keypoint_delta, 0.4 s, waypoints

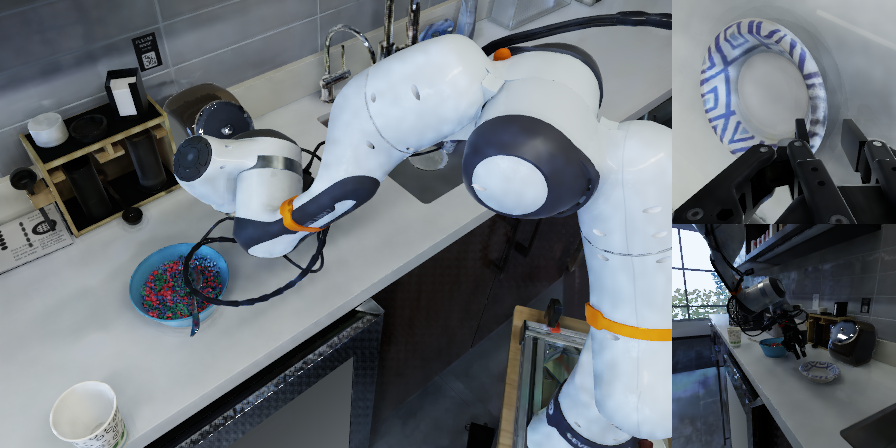R -113 791 747, 26 85 46, -42 53 -74, 30. Camera 1022, 0 73 68, 100 0 0

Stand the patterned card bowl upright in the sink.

R513539519498503497502498503
